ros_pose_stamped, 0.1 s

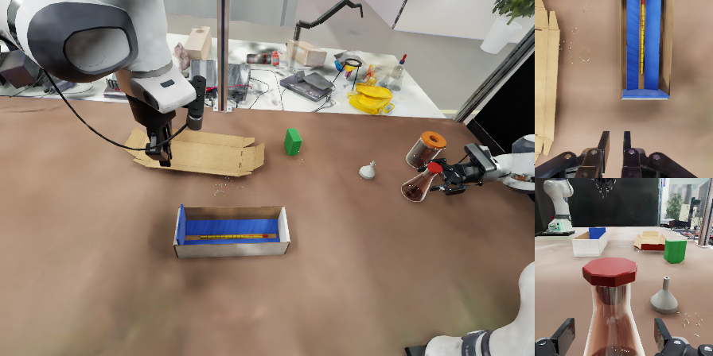R 526 -690 83, 0 97 -24, 100 0 0, 81. L 418 129 279, 0 0 -100, -100 1 0, 18. Camera 3 2 717, 63 -16 -76, -9 -99 13
right_pose: {position: {x: 0.5261, y: -0.6902, z: 0.0832}, orientation: {x: -0.558, y: -0.558, z: -0.434, w: 0.436}}
right_gripper: {position: 0.0812}
left_pose: {position: {x: 0.4184, y: 0.1292, z: 0.2790}, orientation: {x: 0.704, y: -0.710, z: -0.001, w: 0.003}}
left_gripper: {position: 0.0176}

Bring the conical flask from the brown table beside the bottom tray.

right_pose: {position: {x: 0.5246, y: -0.6913, z: 0.0807}, orientation: {x: -0.560, y: -0.564, z: -0.426, w: 0.432}}
right_gripper: {position: 0.0415}
left_pose: {position: {x: 0.4182, y: 0.1293, z: 0.2790}, orientation: {x: 0.704, y: -0.710, z: -0.001, w: 0.003}}
left_gripper: {position: 0.0179}
